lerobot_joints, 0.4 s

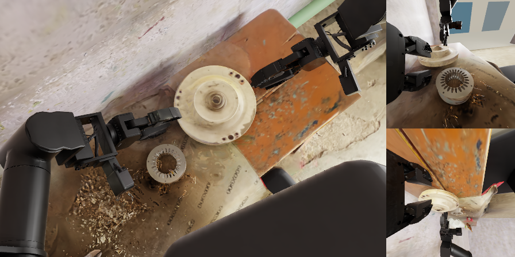R joints -29 -71 68 -77 72 -41 -34, 308 -296 42, 22 79 -58, 15 56 82, 45. L joints -50 15 -63 -49 -90 -66 15, 370 -72 43, -20 -80 -57, 14 55 -82, 42. Camera 167 23 883, 18 -14 -97, -62 -78 0
{"right_j1.pos": -28.9, "right_j2.pos": -70.7, "right_j3.pos": 67.6, "right_j4.pos": -76.9, "right_j5.pos": 71.6, "right_j6.pos": -41.0, "right_j7.pos": -34.3, "right_grip.pos": 55, "left_j1.pos": -49.7, "left_j2.pos": 15.3, "left_j3.pos": -62.8, "left_j4.pos": -49.4, "left_j5.pos": -89.7, "left_j6.pos": -65.7, "left_j7.pos": 15.0, "left_grip.pos": 51}

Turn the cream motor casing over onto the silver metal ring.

{"right_j1.pos": -29.1, "right_j2.pos": -67.9, "right_j3.pos": 67.9, "right_j4.pos": -74.9, "right_j5.pos": 71.9, "right_j6.pos": -40.9, "right_j7.pos": -33.8, "right_grip.pos": 49, "left_j1.pos": -49.7, "left_j2.pos": 12.8, "left_j3.pos": -63.9, "left_j4.pos": -46.6, "left_j5.pos": -91.0, "left_j6.pos": -64.3, "left_j7.pos": 16.3, "left_grip.pos": 50}
